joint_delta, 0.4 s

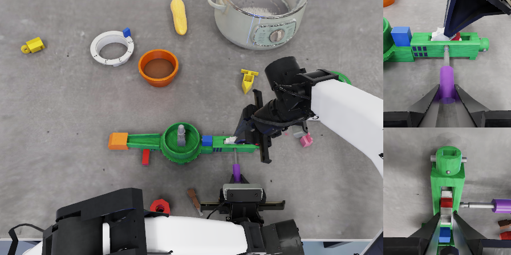R joints 19 104 71 -45 -28 110, 322 -106 55, -1 49 -87, -100 -3 0, 12. L joints -80 128 83 -27 -62 -71, 230 -105 34, 87 3 -49, 4 -100 1, 16. Camera 4 -1 706, 46 0 -89, 3 -100 2

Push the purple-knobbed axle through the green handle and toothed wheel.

R500500500501500500488 L527498491553508553484
